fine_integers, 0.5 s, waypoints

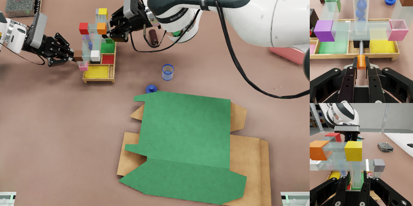R 597 157 130, 0 89 -46, 100 0 0, 37. L 539 276 53, -1 -79 -61, -100 2 0, 16. Camera 20 -6 834, 40 -1 -92, -1 -100 1
59686,15669,12958,-15492,-15533,-9444,3657,53864,27599,5262,16620,-16887,8149,1571

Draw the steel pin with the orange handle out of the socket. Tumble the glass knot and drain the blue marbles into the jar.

59622,16027,12773,-15449,-15527,-9465,3672,53864,27601,5262,16614,-16880,8155,47
